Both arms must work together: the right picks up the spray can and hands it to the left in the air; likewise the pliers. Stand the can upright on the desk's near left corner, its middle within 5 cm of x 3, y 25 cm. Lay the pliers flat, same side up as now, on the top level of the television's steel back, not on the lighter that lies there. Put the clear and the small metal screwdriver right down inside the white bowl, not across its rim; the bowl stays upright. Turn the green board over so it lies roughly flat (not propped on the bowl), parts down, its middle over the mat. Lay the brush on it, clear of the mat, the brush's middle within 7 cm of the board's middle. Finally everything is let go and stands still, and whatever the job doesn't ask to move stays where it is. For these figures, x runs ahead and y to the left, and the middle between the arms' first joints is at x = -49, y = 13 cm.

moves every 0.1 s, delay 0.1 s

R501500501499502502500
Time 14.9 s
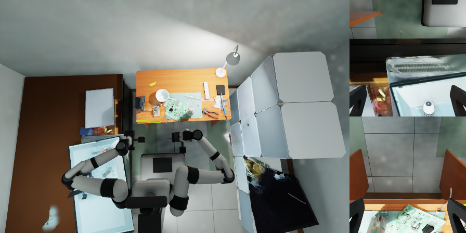C580 R520832272500600503400500496089e581776212 L430834266500600500502500400089e376747212

R502501501499505504500 L501501499
R504502503498508506500e506480496
R504503501497509507500e507475496
R509503504497512508500
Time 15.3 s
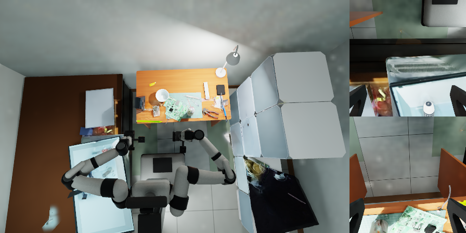C580 R520833272492600500400492504089e583772211 L430834266500600500502500400089e376747212

R510502506498515511500
R510506503496516512500
R511507501495515511500
R511506503495515511500
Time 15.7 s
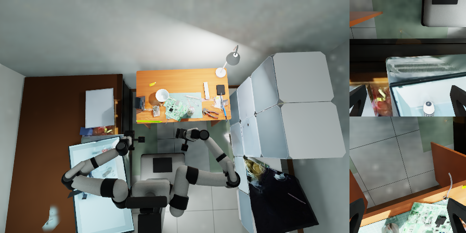C580 R523833275478597501405478523089e585762209 L430834266500600500502500400089e376747212

R512505504496515511500
R511505505496516511500
R511505504495516511500
R510504506496516512500
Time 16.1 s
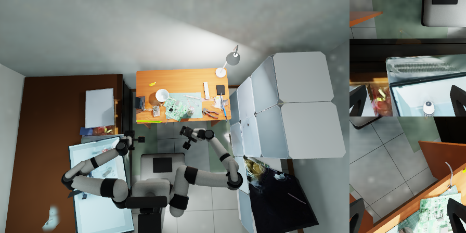C580 R528835277460591502419463546089e584750210 L430834266500600500502500400089e376747212

R510503507497516512500
R509502507497516512500
R509501507497516511500
R510502508497516511500
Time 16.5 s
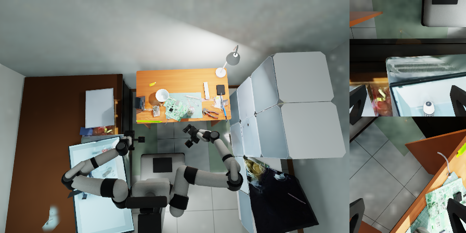C580 R531837279445583508439454564089e584748209 L430834266500600500502500400089e376747212

R510502508497516512500
R510502507497516513500
R508503505497515513500
R508503505497515512500
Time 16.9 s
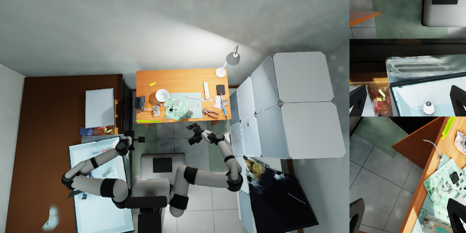C580 R536837282436574519463449577089e584749209 L430834266500600500502500400089e376747212

R507503505496515513500
R507503505496515513500
R508504506497516513500
R507503505497516513500
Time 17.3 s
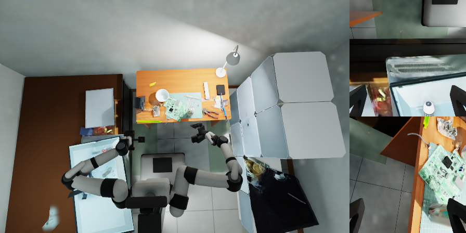C580 R539838285429564530490449585089e584751208 L430834266500600500502500400089e376747212

R508503506497516513500
R508503506497515513500
R508503506497516513500
R507503505497516513500
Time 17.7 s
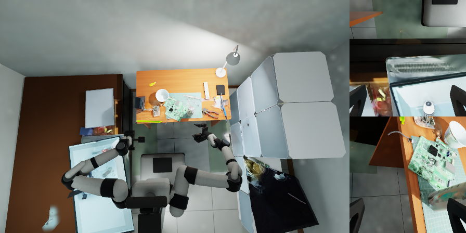C580 R543839288427553543518453587089e584755207 L430834266500600500502500400089e376747212

R508503506497515514500
R509504506497515513500
R508505505496516513500
R508504505496516513500
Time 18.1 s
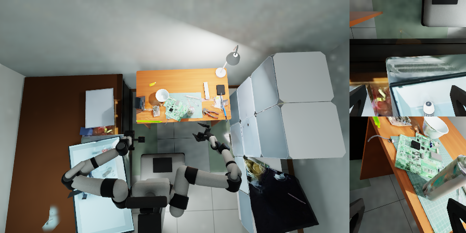C580 R546840290429542557544463582089e585758206 L430834266500600500502500400089e376747212

R510503506497516513500
R510503506497516513500
R509505505497516513500
R509504506497516512500
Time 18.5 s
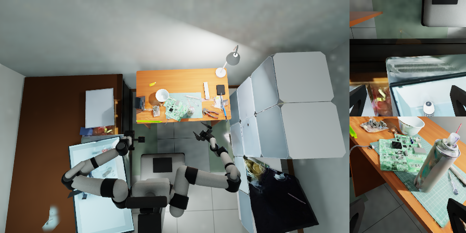C580 R550840293436534569564474573089e585761205 L430834266500600500502500400089e376747212

R510504506497516512500
R508506508497516513500
R506508509496516513500
R501512509497511510500
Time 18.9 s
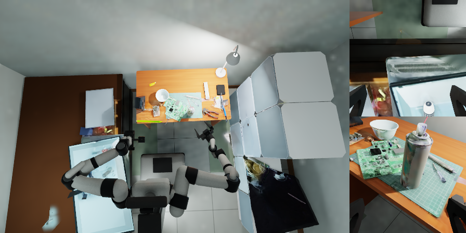C580 R555842297449526582583492555089e584766204 L430834266500600500502500400089e376747212

R498513509498506506500
R497512509499505504500
R499509508499504502500
R499507507499503502500
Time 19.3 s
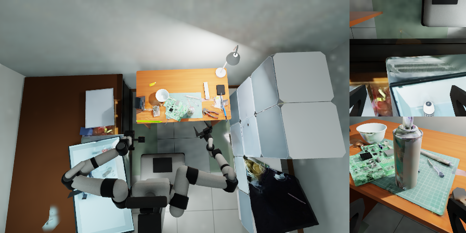C580 R553846300452524585587498549089e584772203 L430834266500600500502500400089e376747212

R500506506
R499504505
R499504504
R499504504
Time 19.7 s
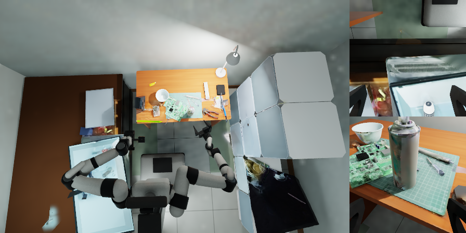C580 R553848301454524585588499548089e583775203 L430834266500600500502500400089e376747212

R498504504
R498504503
R499503502
hold
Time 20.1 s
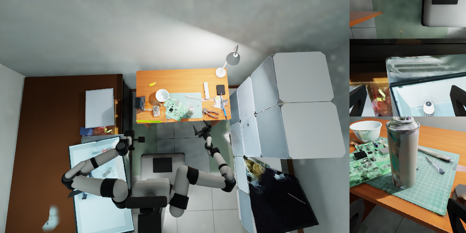C580 R553850302454524586588500547089e583777203 L430834266500600500502500400089e376747212

hold
hold
R497502505
R494503509
R489504518
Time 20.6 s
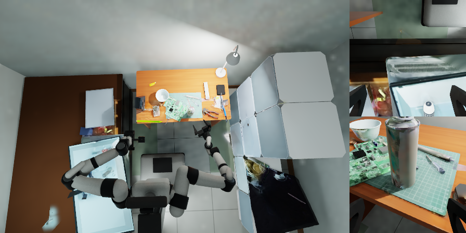C580 R552851304455525586588500547089e582780203 L430834266500600500502500400089e376747212

R485505526
R481505529
R479505529
R480505529
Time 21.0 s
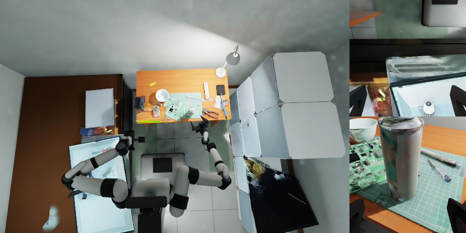C580 R546854314455526586589499546089e577789205 L430834266500600500502500400089e376747212

R480504530
R483503526
R485502522
R490501515
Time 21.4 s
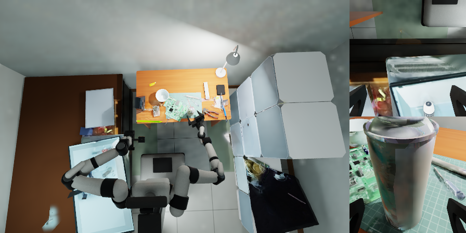C580 R540857324455525586589499546089e572797210 L430834266500600500502500400089e376747212

R492500510
R495500506
R496500504
R498500503500499500460
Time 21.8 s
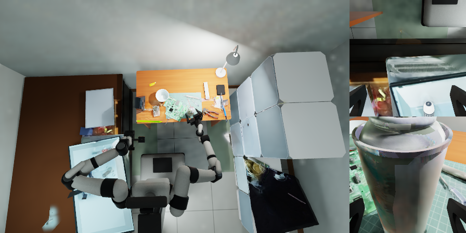C580 R539857327455525586589499546089e569799212 L430834266500600500502500400089e376747212

R499499502500499500460
R499499501500500500460
R499499500500500500460
R499499500500500500460
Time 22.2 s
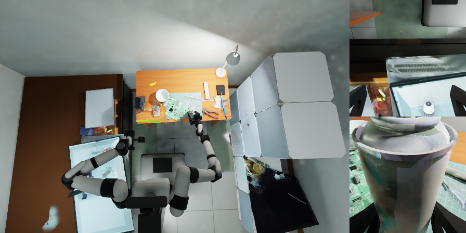C580 R538857327455525586588499547050e569800212 L430834266500600500502500400089e376747212

R499500500500500500460
R500500500500500500460
R500495500
R500490500
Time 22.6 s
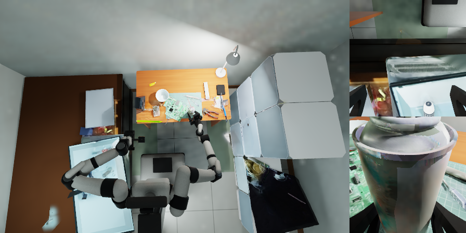C580 R538857327455525585588500547050e570799212 L430834266500600500502500400089e376747212

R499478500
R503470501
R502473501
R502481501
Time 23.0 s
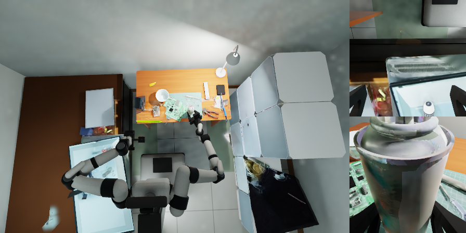C580 R537849327454524585588500548047e572795211 L430834266500600500502500400089e376747212

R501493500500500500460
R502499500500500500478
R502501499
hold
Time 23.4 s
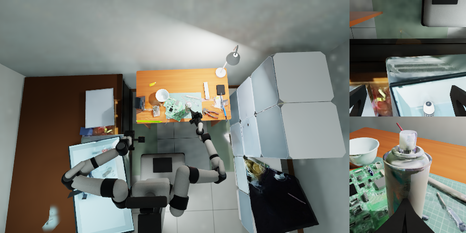C580 R537846327454524585588500548000e574793211 L430834266500600500502500400089e376747212

hold
R502500499500501500540
R502500498500501500540
R502499498500500500540
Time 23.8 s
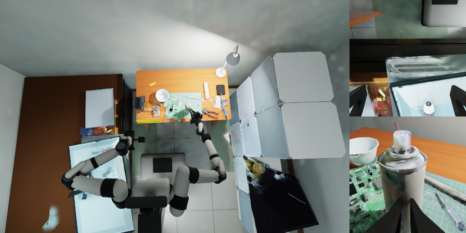C580 R538846327454524585588499548030e574792211 L430834266500600500502500400089e376747212

R501498498500500500540
R500499498500500500540
R499500498500500500532
R500501499500500500516
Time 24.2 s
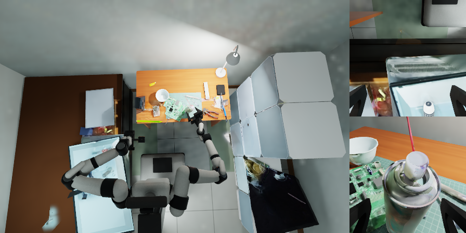C580 R538845327454524585588499548085e575792211 L430834266500600500502500400089e376747212

R500500499500501501505
hold
hold
hold
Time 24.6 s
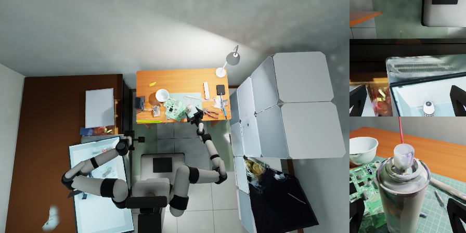C580 R538845327454524585588500547089e574792211 L430834266500600500502500400089e376747212

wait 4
R499504502
R498507503
R496514506501499500500
R491516508
R491514507502499501500
